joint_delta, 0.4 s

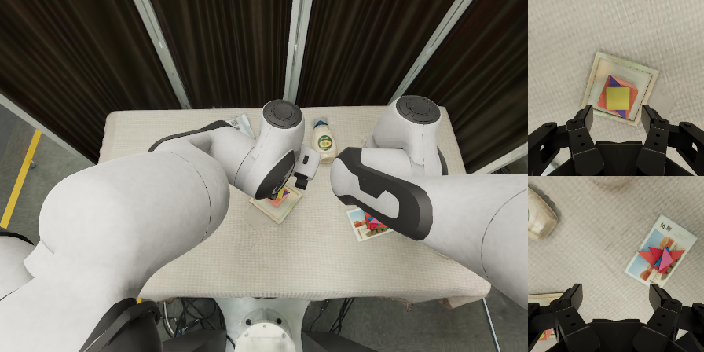R joints -1 2 1 -142 0 144 -3, 473 -254 148, -1 0 -100, -67 -74 0, 75. L joints -27 19 -3 -124 2 143 32, 489 -41 118, 1 0 -100, -94 33 -1, 56. Camera 183 -17 866, 40 2 -92, 1 -100 -1

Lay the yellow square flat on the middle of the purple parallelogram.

R500500500500500500500499 L505445495509490433507501
